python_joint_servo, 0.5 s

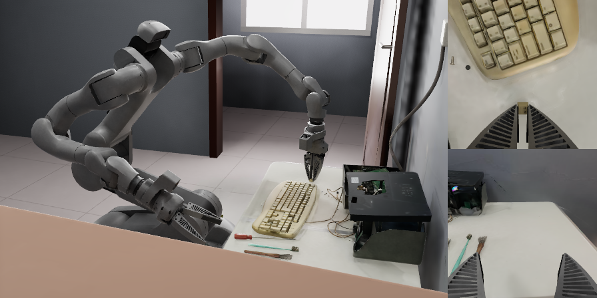R joints -115 3 31 -154 19 -26 18, 344 -358 133, 90 0 -43, 0 -100 0, 119. L joints -57 54 143 -79 -16 -6 -55, 514 394 21, 0 0 -100, -93 36 0, 12. Base. Camera 788 -1496 831, -31 89 -34, 94 33 0
right.servo_j([-2.009, 0.061, 0.549, -2.689, 0.334, -0.454, 0.320])
right.gripper.move(0.119)
left.servo_j([-1.001, 0.941, 2.495, -1.379, -0.286, -0.104, -0.957])
left.gripper.move(0.012)
base.move(0.000, 0.000, 0.000)

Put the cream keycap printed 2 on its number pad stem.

left.servo_j([-1.073, 0.965, 2.503, -1.439, -0.283, -0.094, -1.005])
left.gripper.move(0.006)
